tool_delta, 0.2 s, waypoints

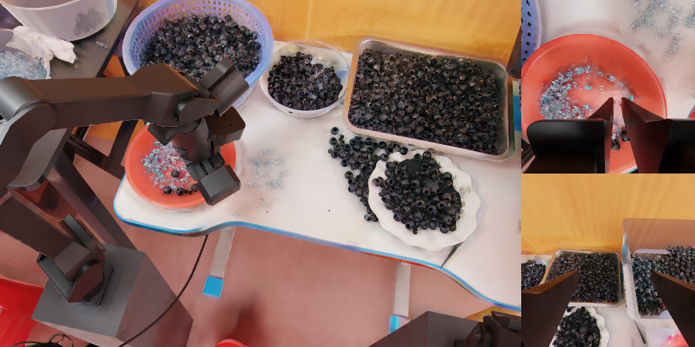R 397 414 400, 18 61 77, 98 -2 -21, 86. L -101 675 385, 4 99 16, 53 12 -84, 7. Camera 712, 0 88 48, 100 0 0

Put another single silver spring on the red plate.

R500500500500500500500 L485485509502507476493
